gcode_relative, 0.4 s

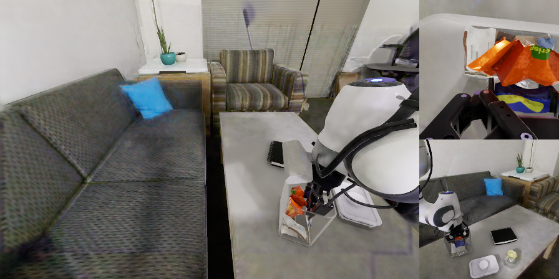R 518 150 86, 3 -1 -100, 89 -46 3, 56. Camera 274 480 508, 82 -14 -55, -18 -98 -1

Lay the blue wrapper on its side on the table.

G91 G1 X-3.0 Y-0.9 Z38.3 A0.0 B0.0 C0.0 S16.3
